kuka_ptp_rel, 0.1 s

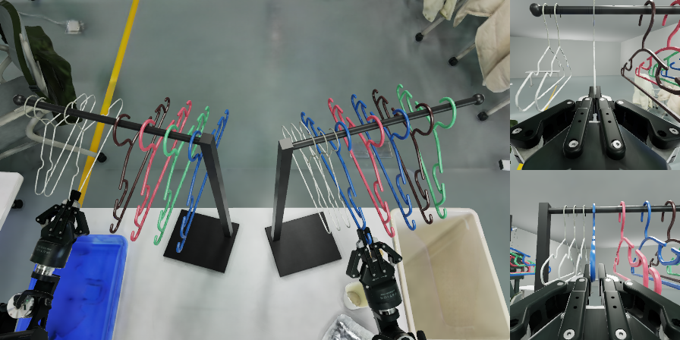R joints -1 -15 82 87 36 35 -16, 433 -256 427, 84 30 46, 34 -94 0, 11. L joints -18 44 -66 -66 -73 -25 24, 515 420 433, 95 -24 20, -25 -97 0, 3. Camera 159 -25 1223, 48 2 -88, 2 -100 -1

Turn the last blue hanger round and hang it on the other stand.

R: PTP_REL {A1 -0.05, A2 0.04, A3 0.06, A4 -0.01, A5 -0.31, A6 0.15, A7 0.23}
R: GRIP(0.0)
L: PTP_REL {A1 -0.08, A2 -0.43, A3 0.11, A4 0.45, A5 0.03, A6 -0.34, A7 0.51}
L: GRIP(0.0)
